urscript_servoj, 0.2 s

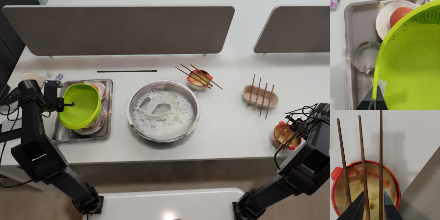R joints -41 98 76 -40 1 7, 318 -578 119, 32 -33 -89, -73 -68 -1, 26. L joints 33 97 83 -43 18 29, 389 498 160, 57 2 -82, 1 -100 -2, 3. Camera -97 24 915, 54 1 -84, 4 -100 2
servoj([-0.7074, 1.7101, 1.3286, -0.6936, 0.0185, 0.1234]) # right
rq_move(180) # right
servoj([0.5777, 1.7015, 1.4406, -0.7495, 0.3107, 0.5045]) # left
rq_move(245) # left

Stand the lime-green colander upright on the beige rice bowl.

servoj([-0.7118, 1.7298, 1.3154, -0.6742, 0.0200, 0.1272]) # right
rq_move(255) # left
